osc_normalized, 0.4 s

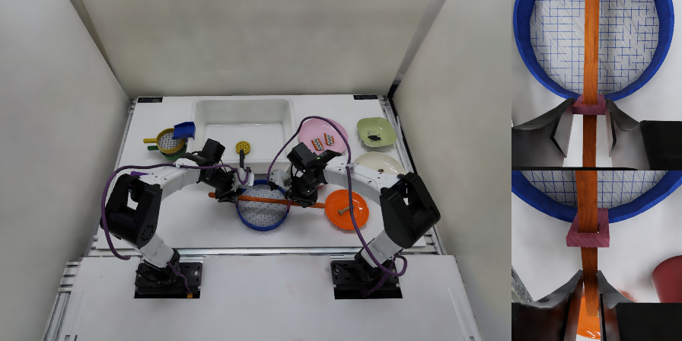R 218 -126 65, 0 26 -96, 99 -11 -3, 14. L 244 94 66, -6 -69 -72, -100 9 -1, 32. Camera -201 36 959, 52 0 -85, -1 -100 0

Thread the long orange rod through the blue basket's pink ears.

[0.002, 0.003, -0.003, 0.000, 0.000, 0.000, 1.00, 0.000, -0.002, 0.001, -0.003, -0.004, -0.007, 0.42]
